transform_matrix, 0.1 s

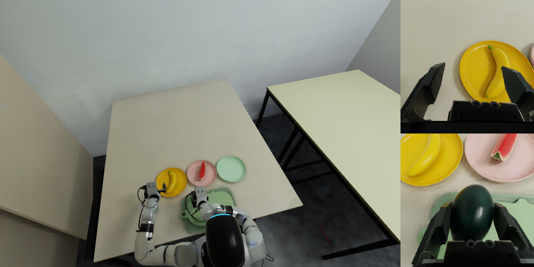R 293 78 96, 73 23 -64, 22 -97 -10, 53. L 367 308 125, 90 6 -43, 7 -100 0, 81. Camera -94 65 1091, 65 -3 -76, -8 -100 -3
right matrix: 0.648 0.220 0.729 0.293 0.068 -0.970 0.233 0.078 0.758 -0.101 -0.644 0.096; gripper: 0.053
left matrix: 0.433 0.072 0.899 0.367 0.033 -0.997 0.064 0.308 0.901 0.002 -0.434 0.125; gripper: 0.081

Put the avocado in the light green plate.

right matrix: 0.647 0.216 0.731 0.295 0.066 -0.971 0.229 0.075 0.760 -0.100 -0.642 0.097; gripper: 0.012
left matrix: 0.433 0.071 0.899 0.367 0.034 -0.997 0.063 0.308 0.901 0.003 -0.434 0.125; gripper: 0.082
